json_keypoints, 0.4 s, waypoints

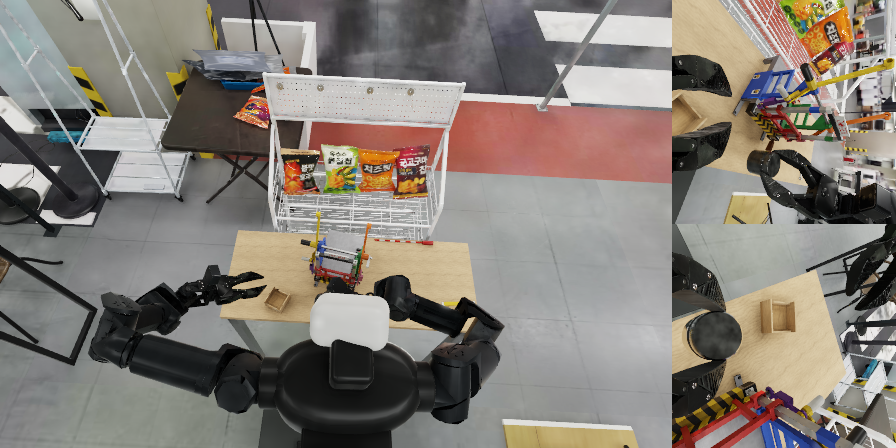R 330 70 130, 33 62 -71, 88 -48 0, 55. L 369 273 192, 38 -82 -43, -91 -42 0, 34. Camera -125 42 1408, 52 -1 -85, 2 -100 3
{"right": {"points": [290.1, -3.7, 215.3, 297.1, 88.2, 129.7, 363.5, 52.3, 129.8]}, "left": {"points": [323.8, 371.5, 243.3, 345.0, 261.7, 192.1, 393.7, 284.1, 192.3]}}

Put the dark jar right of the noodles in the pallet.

{"right": {"points": [325.0, 152.1, 193.0, 346.9, 235.3, 107.6, 377.6, 220.3, 107.7]}, "left": {"points": [323.6, 371.3, 243.1, 345.0, 261.5, 192.1, 393.5, 283.9, 192.2]}}
